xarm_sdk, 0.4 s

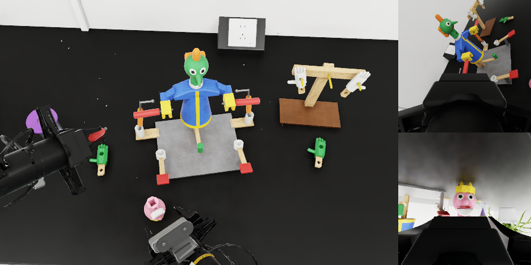R 327 57 82, 74 48 -47, -57 82 -5, 70. L 447 176 259, 64 -64 -43, -72 -30 -62, 13. Camera 135 -4 824, 49 -2 -87, -3 -100 1
right.set_servo_cartesian([327.1, 57.0, 81.6, -174.2, 61.6, -140.0])
right.set_gripper_position(692)
left.set_servo_cartesian([447.0, 176.1, 259.3, -124.9, -40.9, -110.4])
left.set_gripper_position(132)

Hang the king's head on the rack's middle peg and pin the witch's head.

right.set_servo_cartesian([329.2, 56.7, 68.3, -175.9, 61.0, -142.5])
right.set_gripper_position(696)
left.set_servo_cartesian([447.0, 176.0, 259.3, -124.8, -40.8, -110.5])
left.set_gripper_position(0)
